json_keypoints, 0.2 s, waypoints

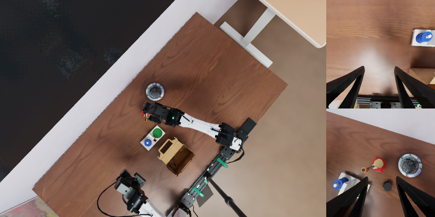R 507 -60 159, 52 19 -83, 35 -94 0, 60. L 328 284 183, 25 1 -97, -1 -100 -1, 61. Camera 358 -5 1345, 10 -9 -99, -75 -66 -1
{"right": {"points": [444.8, -83.1, 259.3, 493.2, -22.6, 159.4, 521.0, -97.3, 159.4]}, "left": {"points": [298.0, 282.9, 299.3, 327.3, 243.4, 182.5, 328.1, 324.8, 183.5]}}

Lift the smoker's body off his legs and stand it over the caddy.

{"right": {"points": [446.7, -77.4, 265.1, 496.0, -16.1, 166.1, 524.5, -90.5, 166.3]}, "left": {"points": [298.0, 282.9, 299.3, 327.3, 243.6, 182.6, 328.1, 324.3, 183.6]}}
